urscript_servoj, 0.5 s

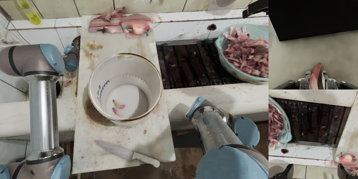R joints 45 -127 110 -94 -70 -42, 372 -494 424, 48 0 -88, -2 100 -1, 87. L joints -93 -165 -73 -46 46 -68, 650 91 -270, -21 -68 -70, -95 31 -2, 27. Camera 30 12 758, 36 -12 -92, -19 -98 5
servoj([0.7883, -2.2201, 1.9171, -1.6331, -1.2260, -0.7280]) # right
rq_move(1) # right
servoj([-1.6175, -2.8837, -1.2741, -0.8092, 0.8021, -1.1786]) # left
rq_move(178) # left

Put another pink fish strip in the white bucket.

servoj([-1.6015, -2.8376, -1.3048, -0.8467, 0.8106, -1.1582]) # left
rq_move(182) # left
